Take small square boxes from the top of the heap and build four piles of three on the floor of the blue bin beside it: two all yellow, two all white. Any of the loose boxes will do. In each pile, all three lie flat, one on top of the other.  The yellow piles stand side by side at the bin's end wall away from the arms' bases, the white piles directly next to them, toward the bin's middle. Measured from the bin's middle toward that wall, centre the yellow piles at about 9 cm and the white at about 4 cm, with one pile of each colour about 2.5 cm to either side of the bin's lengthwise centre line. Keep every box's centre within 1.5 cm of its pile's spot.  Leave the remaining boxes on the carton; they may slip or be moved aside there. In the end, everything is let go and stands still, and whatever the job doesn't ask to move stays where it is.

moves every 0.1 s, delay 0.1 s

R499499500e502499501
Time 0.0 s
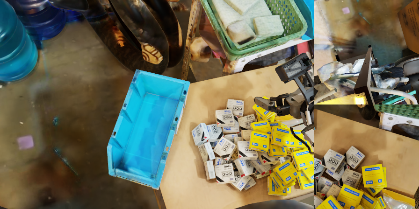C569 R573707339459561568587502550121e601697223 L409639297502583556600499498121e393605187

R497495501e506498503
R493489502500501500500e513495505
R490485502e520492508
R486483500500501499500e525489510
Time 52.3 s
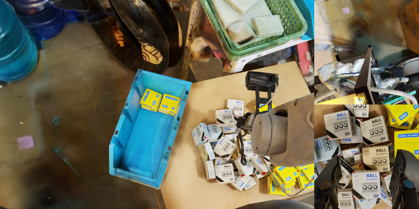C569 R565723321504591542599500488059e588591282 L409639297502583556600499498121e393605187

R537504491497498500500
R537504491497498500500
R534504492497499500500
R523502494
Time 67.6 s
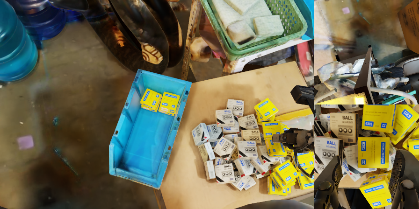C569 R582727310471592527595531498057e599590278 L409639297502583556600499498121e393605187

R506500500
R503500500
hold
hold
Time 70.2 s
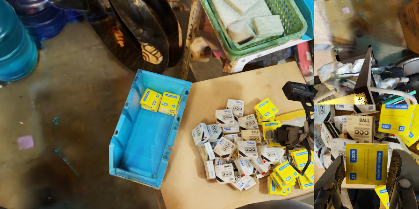C569 R576723311470591527595532499050e597588277 L409639297502583556600499498121e393605187

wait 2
R487497506501502499490
R473495512502503499490
R467493513
R468493513502502500490
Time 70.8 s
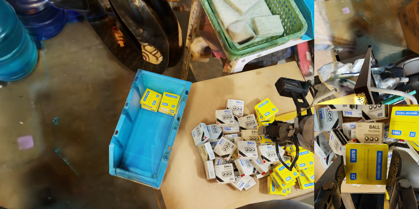C569 R570722314472591529595530496050e594587278 L409639297502583556600499498121e393605187

R468493515503504499490
R465493515503503500490
R465493515503503500490
R465493515503503499490
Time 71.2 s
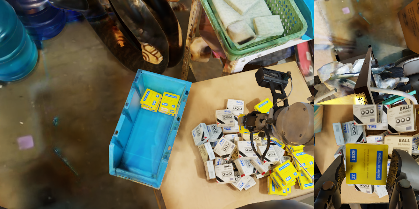C569 R558719320475591534595529491050e588586278 L409639297502583556600499498121e393605187

R465494515503503499490
R465494515504504500490
R465495515504504500490
R465495514503504499490
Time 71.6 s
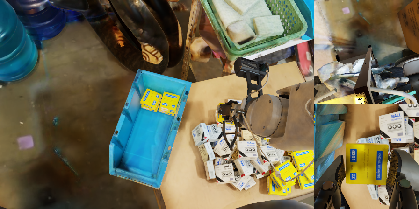C569 R545717326479589539595529486050e581587279 L409639297502583556600499498121e393605187

R464495515503504499490
R463496515504504500490
R464497515504504500490
R465499514503503499490
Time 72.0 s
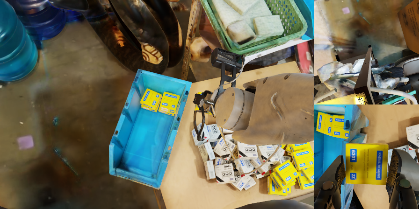C569 R531715332483588545594528480050e573589281 L409639297502583556600499498121e393605187

R464499515503503499490
R464500515503504500490
R464503514503504500490
R465507514503504499490
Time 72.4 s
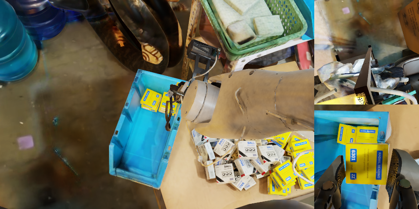C569 R518714339488586549593528475050e564594282 L409639297502583556600499498121e393605187

R465508514503503499490
R469516512503503500490
R473525510502503500490
R477530507501502499490
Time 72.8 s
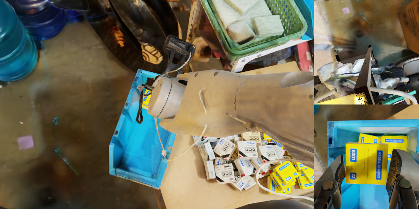C569 R506719345491584553592528471050e554604283 L409639297502583556600499498121e393605187

R484533505
R493536503
R499530503e501530506
R499522503e504524505
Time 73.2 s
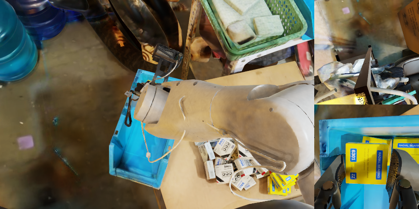C569 R500731347493584554592527470050e548616284 L409639297502583556600499498121e393605187

R499514502
R500509500
R500504501501500500514
R500501501501500500510
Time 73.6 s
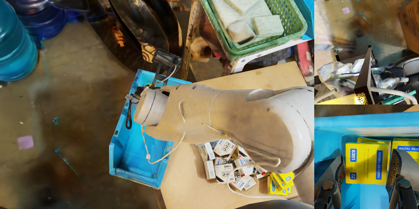C569 R500736347493584554591527470051e549622286 L409639297502583556600499498121e393605187

R500500501500500500507
hold
hold
hold
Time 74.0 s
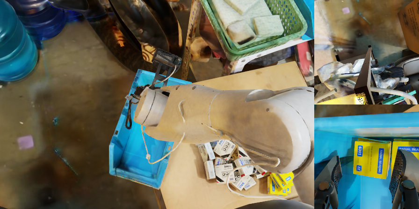C569 R500737347493584554591527470059e549622286 L409639297502583556600499498121e393605187

R500490499
R501480498
R502474498501501500500
R503475498501501498500e508482501
R504473490502501490500e499482496
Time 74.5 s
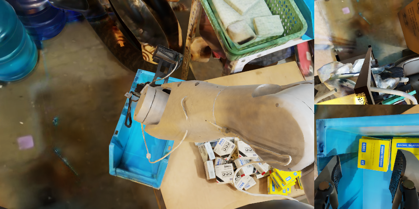C569 R501731346493584554591527470059e550617285 L409639297502583556600499498121e393605187

R505469485503502484500
R502469477503501482500
R502469475504500482500
R499482484502499490500
